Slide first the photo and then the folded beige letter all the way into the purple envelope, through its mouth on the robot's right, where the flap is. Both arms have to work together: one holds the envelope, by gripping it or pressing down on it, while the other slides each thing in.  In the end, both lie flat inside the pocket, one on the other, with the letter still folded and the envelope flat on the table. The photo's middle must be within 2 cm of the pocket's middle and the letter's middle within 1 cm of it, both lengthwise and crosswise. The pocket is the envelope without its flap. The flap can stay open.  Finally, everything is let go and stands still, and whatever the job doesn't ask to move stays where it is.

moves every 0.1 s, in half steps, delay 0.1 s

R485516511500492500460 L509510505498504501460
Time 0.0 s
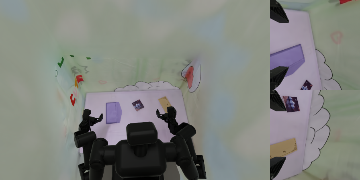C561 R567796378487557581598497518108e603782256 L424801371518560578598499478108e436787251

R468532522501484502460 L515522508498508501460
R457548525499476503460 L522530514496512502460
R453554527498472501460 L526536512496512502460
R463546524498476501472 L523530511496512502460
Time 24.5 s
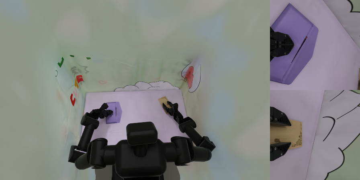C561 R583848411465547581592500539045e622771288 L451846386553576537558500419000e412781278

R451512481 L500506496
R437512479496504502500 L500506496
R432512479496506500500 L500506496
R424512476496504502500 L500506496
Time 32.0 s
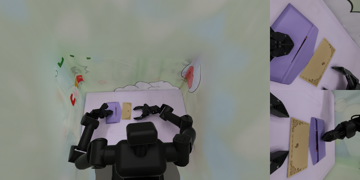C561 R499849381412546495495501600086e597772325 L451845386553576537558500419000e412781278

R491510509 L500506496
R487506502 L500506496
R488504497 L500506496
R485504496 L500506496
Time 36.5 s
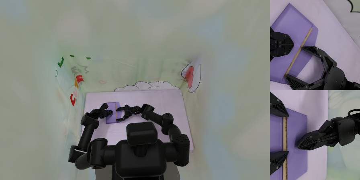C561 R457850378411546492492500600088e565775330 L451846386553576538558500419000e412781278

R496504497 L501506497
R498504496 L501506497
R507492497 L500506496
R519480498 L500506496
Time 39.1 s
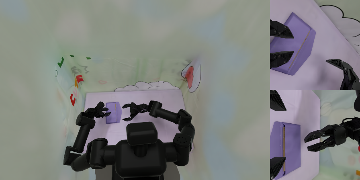C561 R471827373412546492492501600109e595766331 L445831382553576537558499418042e407776274

R507492497 L490472494500500500540
R506492499 L491476495500500500540
R504494500 L494482496502500499533
L495486498502500499521
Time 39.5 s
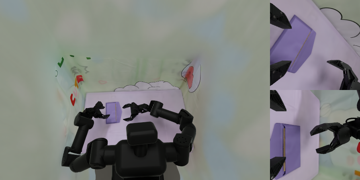C561 R472826373412546492491501600109e597765331 L443827381553577537558499419092e405775273

L496486497500502500510
L496484497
L495484498
L495486498
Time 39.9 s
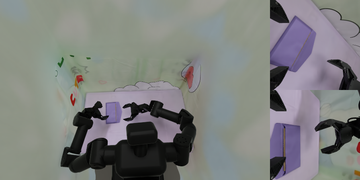C561 R472825373412546492491501600109e598765331 L442825380553577536558499418108e404774272

L497490499
L500492500
L503494501
L503496501
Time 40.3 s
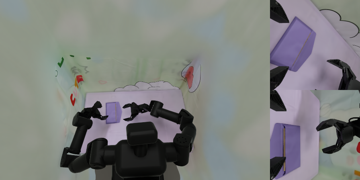C561 R472825373412546492491501600109e598765331 L441824380553577536558499418108e404773272

L501496502
L501496502
L501496502
L501496502
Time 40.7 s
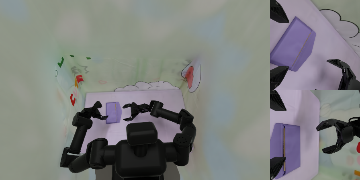C561 R472825373412546492491501600109e598765331 L441824380553577536558499418108e404773272

hold
hold
hold
hold
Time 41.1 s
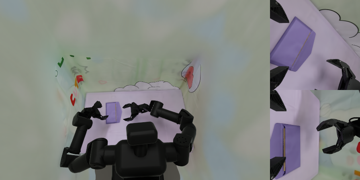C561 R472825373412546492491501600109e598765331 L441823380553577536557499418108e403773272

hold
hold
hold
hold
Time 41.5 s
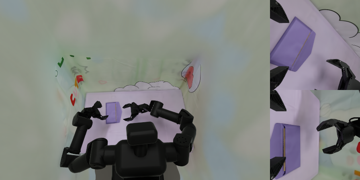C561 R472825373412546492491501600109e598765331 L441823380553577536557499418108e403773272

done
